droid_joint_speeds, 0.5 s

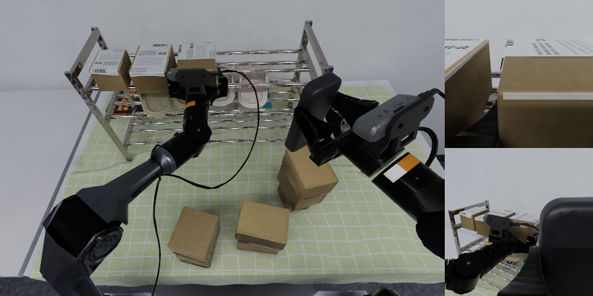R joints 31 51 -61 7 13 -6, 268 -134 477, 85 53 1, 53 -85 -1, 62. L joints -37 108 -89 -69 -39 65, 529 83 343, 100 1 -1, 1 -100 -1, 98. Camera -5 7 749, 58 3 -82, 0 -100 -3

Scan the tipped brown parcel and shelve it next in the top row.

[0.00, 0.00, 0.00, 0.00, 0.00, 0.00, 0.79, 0.01, -0.01, 0.02, 0.00, 0.03, -0.02, 0.00]
